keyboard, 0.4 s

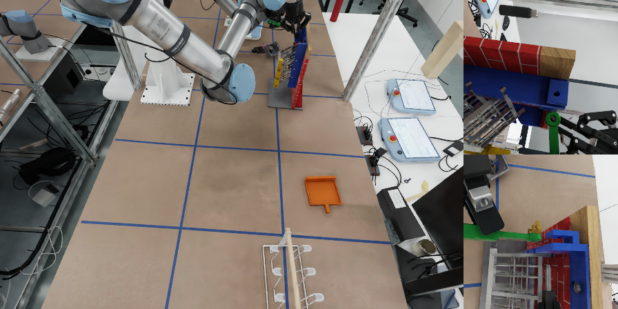R 303 621 1110, 31 94 15, 95 -30 -10, 12. L 252 627 1207, 37 9 -92, 17 -99 -2, 13. Camera 972, 1 82 58, 100 -1 0

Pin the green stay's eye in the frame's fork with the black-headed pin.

R> d5 f2 w5 k1 e1 j1 x12 L> x13
